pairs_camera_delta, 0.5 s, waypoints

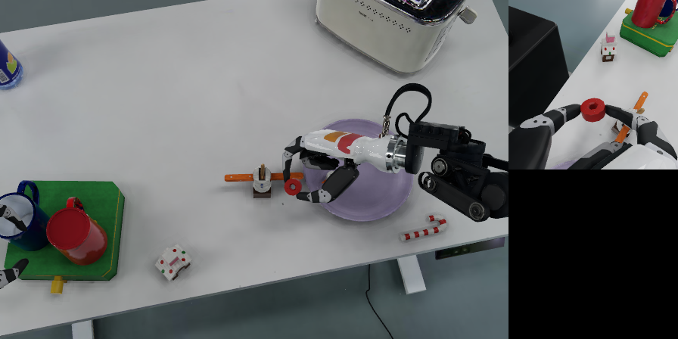R 60 28 854, -66 66 36, -61 -75 26, 25, tips -8 108 204, -9 157 208, -16 119 145, -37 124 145, -55 128 144. L -337 109 779, 62 24 75, 1 -96 29, 44, tips -16 112 185, -12 183 187, 1 134 131, 21 141 129, 39 150 128. Camera 948, 0 -37 -93

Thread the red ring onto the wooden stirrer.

R: position x=-30 y=-29 z=+8 rotation rx=-14.4 ry=-6.0 rz=+14.5 grip=-25 thumb thumb_x=+0 thumb_y=+0 thumb_z=+0 index index_x=+0 index_y=+0 index_z=+0 middle middle_x=+0 middle_y=+0 middle_z=+0 | L: position x=+0 y=+0 z=+0 rotation rx=+0.0 ry=+0.1 rz=+0.0 grip=+6 thumb thumb_x=+0 thumb_y=+1 thumb_z=+0 index index_x=+0 index_y=+0 index_z=+0
